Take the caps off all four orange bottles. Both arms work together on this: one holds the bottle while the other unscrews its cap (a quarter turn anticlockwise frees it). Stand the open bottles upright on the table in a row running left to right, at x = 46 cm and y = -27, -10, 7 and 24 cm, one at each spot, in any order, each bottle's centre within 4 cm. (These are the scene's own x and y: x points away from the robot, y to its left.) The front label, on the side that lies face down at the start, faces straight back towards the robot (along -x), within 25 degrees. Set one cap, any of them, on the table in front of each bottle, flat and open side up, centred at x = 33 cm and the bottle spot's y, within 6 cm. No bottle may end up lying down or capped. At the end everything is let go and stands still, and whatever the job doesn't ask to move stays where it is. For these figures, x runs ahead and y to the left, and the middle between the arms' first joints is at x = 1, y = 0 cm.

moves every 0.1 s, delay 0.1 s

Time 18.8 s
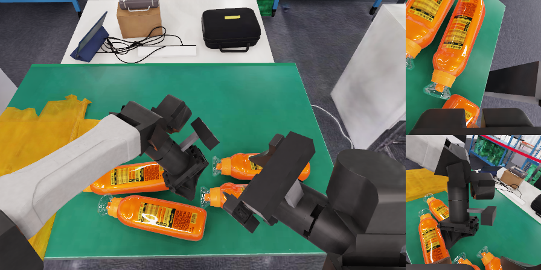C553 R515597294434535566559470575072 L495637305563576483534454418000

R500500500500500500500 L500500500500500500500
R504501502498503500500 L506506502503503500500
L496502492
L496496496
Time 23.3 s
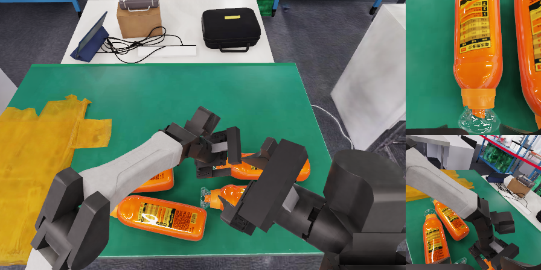C553 R514597294430535563554468578072 L512663344558579522500526404074

L501514493495498502500
L502514494495498501500
L501512493495498502500
L499509493495498502500
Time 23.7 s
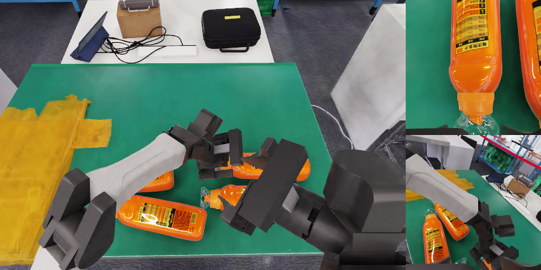C553 R514597294430535563554468578072 L514666344558579521500526403074

L498507492496497502500
L496506491495497502500
L496506490495498502500
L495506491495498502500
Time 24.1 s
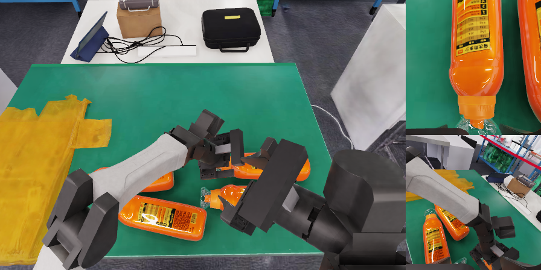C553 R514597294430535563554468578072 L515666345558579521500526403074

L496506491495498502500
L496506492496499502500
L497504494497499501500
L498504496
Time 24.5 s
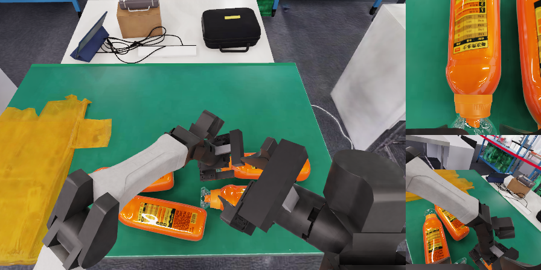C553 R514597294430535563554468578072 L514667343557580520502523403074

L498503498
L498503498
L498502498
L498501499
